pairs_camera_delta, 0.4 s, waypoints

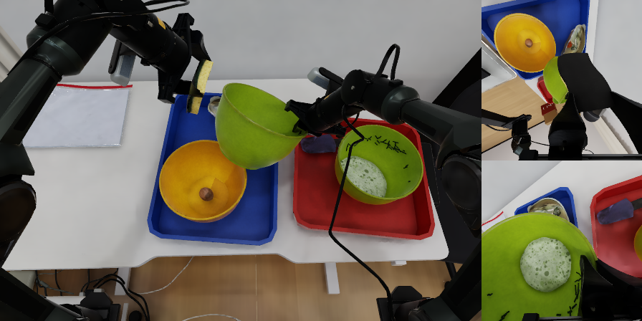R 139 -76 742, -34 19 92, 88 40 24, 6. L -75 -151 566, 41 17 90, 21 -97 9, 55. Camera 849, 0 -45 -89

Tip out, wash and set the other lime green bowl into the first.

R: position x=+17 y=-14 z=-44 rotation rx=+23.0 ry=+5.4 rz=-24.6 grip=-6 | L: position x=+74 y=+24 z=-42 rotation rx=-3.6 ry=+5.4 rz=-2.4 grip=-37
